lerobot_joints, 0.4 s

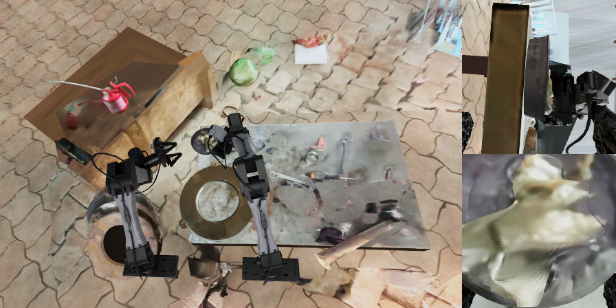R joints 14 142 111 -32 -32 -46, 530 -4 20, 25 61 -75, 93 -38 0, 93. L joints 14 151 76 68 76 -85, 508 190 18, 46 -89 -2, 4 -1 100, 92. Camera -125 -195 1158, 47 10 -88, 4 -99 -9
{"right_j1.pos": 13.9, "right_j2.pos": 142.0, "right_j3.pos": 111.3, "right_j4.pos": -32.1, "right_j5.pos": -32.3, "right_j6.pos": -46.1, "right_grip.pos": 99, "left_j1.pos": 14.5, "left_j2.pos": 151.1, "left_j3.pos": 75.8, "left_j4.pos": 68.3, "left_j5.pos": 76.4, "left_j6.pos": -84.5, "left_grip.pos": 98}

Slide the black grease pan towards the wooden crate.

{"right_j1.pos": 13.9, "right_j2.pos": 142.0, "right_j3.pos": 111.4, "right_j4.pos": -32.1, "right_j5.pos": -32.3, "right_j6.pos": -46.1, "right_grip.pos": 100, "left_j1.pos": 14.1, "left_j2.pos": 151.8, "left_j3.pos": 76.4, "left_j4.pos": 70.8, "left_j5.pos": 78.5, "left_j6.pos": -86.3, "left_grip.pos": 99}
